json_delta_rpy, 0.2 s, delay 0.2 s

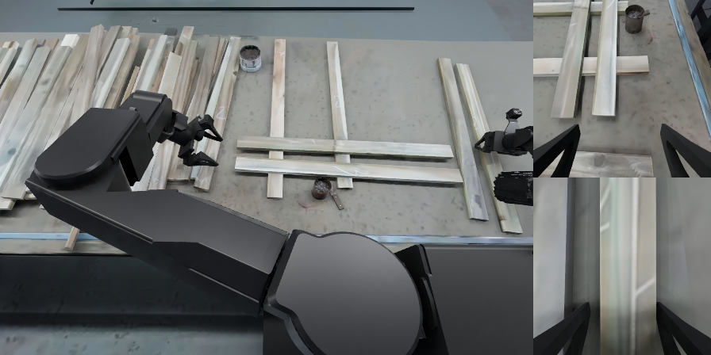R 496 -482 18, 43 -4 -90, -12 -99 -2, 62. L 379 427 160, -3 -71 -70, -100 5 -1, 80. Camera -3 277 752, 45 1 -89, 1 -100 -1

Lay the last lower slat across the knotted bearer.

{"right": {"position": {"x": -0.3, "y": 1.7, "z": -0.4}, "rotation": {"roll": 0.3, "pitch": 0.0, "yaw": 0.2}, "grip": 0.06}, "left": {"grip": 0.81}}
